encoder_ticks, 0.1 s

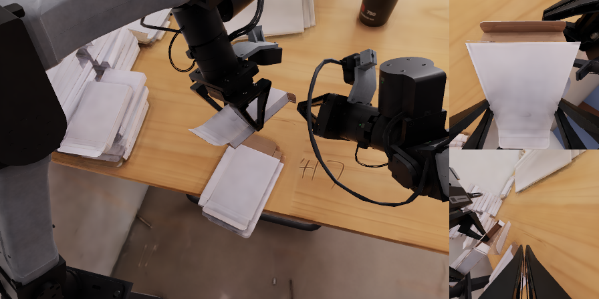R joints 28 105 47 27 -25 31, 376 -30 87, 48 74 -47, 40 -66 -63, 6. L joints -26 123 108 -81 25 10, 325 76 115, -26 -34 -90, -50 -75 43, 86. Camera 40 -10 558, 43 19 -88, 23 -97 -10
2362,3243,2586,2354,1760,2406,6,1755,3449,3281,1128,2331,2158,86

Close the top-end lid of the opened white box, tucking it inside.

2361,3230,2656,2293,1755,2297,5,1755,3449,3281,1128,2331,2158,84
